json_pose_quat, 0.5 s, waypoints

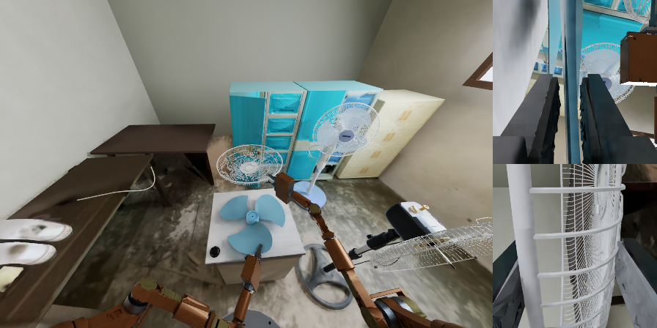R 770 -141 870, 80 58 -14, -10 -9 -99, 30. L 454 -69 710, 92 -40 -1, 8 18 98, 7. Base. Camera 207 -1 1459, 76 0 -65, 0 -100 0
{"right": {"position": [0.770, -0.141, 0.870], "rotation": [0.582, -0.675, 0.338, -0.303], "gripper": 0.030}, "left": {"position": [0.454, -0.069, 0.710], "rotation": [0.625, 0.551, 0.446, 0.327], "gripper": 0.007}, "base": [0.000, 0.000, 0.000]}

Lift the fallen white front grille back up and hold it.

{"right": {"gripper": 0.020}, "left": {"position": [0.456, -0.070, 0.708], "rotation": [0.625, 0.550, 0.447, 0.327], "gripper": 0.000}, "base": [0.000, 0.000, -0.001]}
